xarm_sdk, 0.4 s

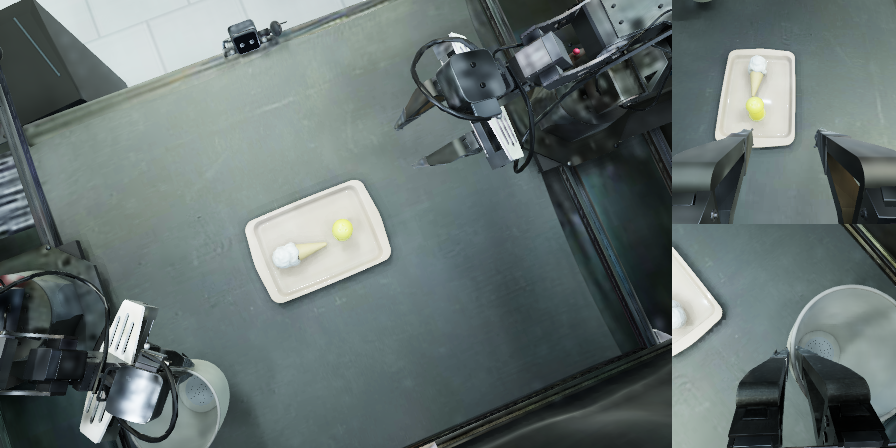R 160 -240 148, 40 45 -80, 80 -60 6, 5. L 4 139 217, 1 -75 -66, -100 -3 3, 46. Camera 114 -12 744, -10 5 -99, 37 93 1
right.set_servo_cartesian([159.8, -240.0, 148.4, 175.6, -37.1, 55.9])
right.set_gripper_position(65)
left.set_servo_cartesian([4.2, 138.7, 217.1, 177.8, -48.4, -86.6])
left.set_gripper_position(606)

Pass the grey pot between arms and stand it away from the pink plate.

right.set_servo_cartesian([167.3, -251.0, 103.2, 175.1, -35.6, 53.6])
right.set_gripper_position(0)
left.set_servo_cartesian([3.0, 140.0, 202.4, 178.8, -45.8, -88.3])
left.set_gripper_position(620)
